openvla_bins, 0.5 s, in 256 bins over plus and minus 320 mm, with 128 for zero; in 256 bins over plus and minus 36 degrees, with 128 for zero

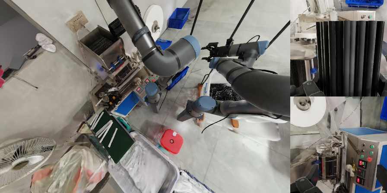R 477 -362 688, -64 -27 72, 51 56 66, 88. L -105 -520 561, 2 25 97, 75 63 -17, 74. Camera 1575, -18 -38 -91

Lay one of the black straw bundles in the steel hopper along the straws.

128 128 128 128 128 128 254 56 92 158 137 117 125 98
